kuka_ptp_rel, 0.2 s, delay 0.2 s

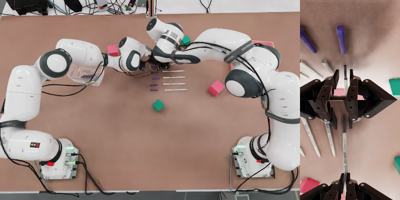R joints 39 49 4 -73 -27 96 -39, 546 -184 88, 1 -57 -82, 100 3 -1, 9. L joints -7 72 -48 -87 6 170 -114, 541 -90 23, 1 -73 -68, 100 2 0, 26. Camera -93 21 1040, 36 0 -93, -1 -100 -1

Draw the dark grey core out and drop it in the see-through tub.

R: PTP_REL {A1 0.01, A2 -0.10, A3 0.04, A4 -0.15, A5 0.00, A6 0.05, A7 0.07}
R: GRIP(0.1)
L: PTP_REL {A1 0.03, A2 0.00, A3 0.02, A4 -0.04, A5 -0.06, A6 0.03, A7 0.06}
L: GRIP(25.9)
